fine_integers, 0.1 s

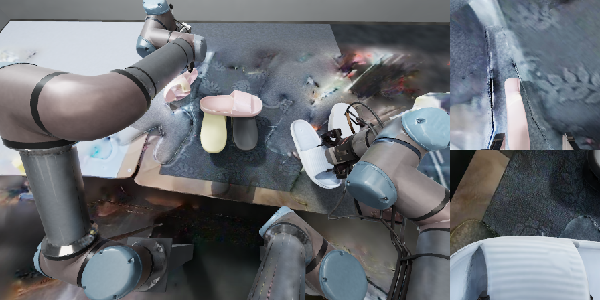R 329 -322 196, 24 7 -97, 93 28 25, 78. L 815 204 140, 22 -10 -97, -62 -78 -6, 56. Camera 78 3 764, 44 1 -90, 2 -100 0
32870,-32154,19559,17754,23881,3057,7775,81470,20437,14032,29190,-10306,3857,5623

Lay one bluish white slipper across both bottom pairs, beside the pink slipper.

32856,-32147,19535,17755,23885,3055,3680,82662,21369,13094,29458,-9525,4042,5621
